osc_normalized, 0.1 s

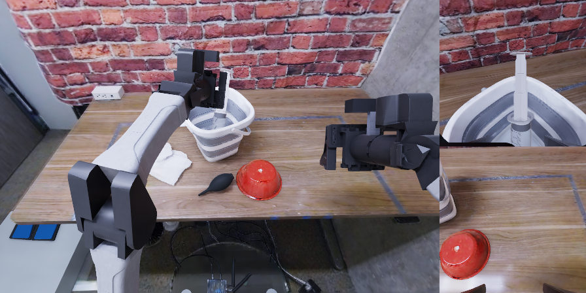R 337 -253 213, 73 0 -69, -2 -100 -2, 74. L 582 71 244, 86 -27 -43, -29 -96 2, 73. Camera 18 52 631, 68 -1 -73, -3 -100 -1

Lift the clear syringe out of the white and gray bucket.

[0.000, 0.000, 0.000, 0.000, 0.000, 0.000, -1.00, 0.012, -0.010, -0.010, 0.000, 0.000, 0.000, -0.98]
